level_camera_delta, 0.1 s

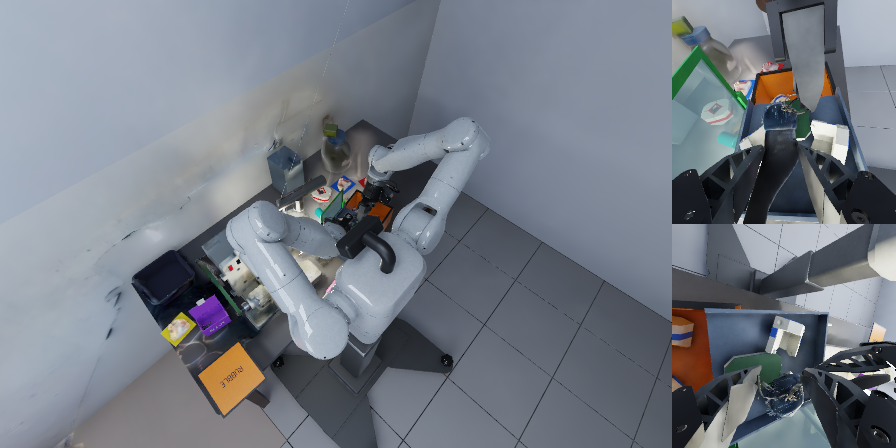R 112 1071 752, -28 86 -44, -46 -52 -72, 45. L 55 1073 710, 27 69 68, 82 20 -53, 34. Camera 1260, 1 83 56, 100 -1 0

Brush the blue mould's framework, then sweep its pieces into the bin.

R500500500500500500488 L504500496500500501497
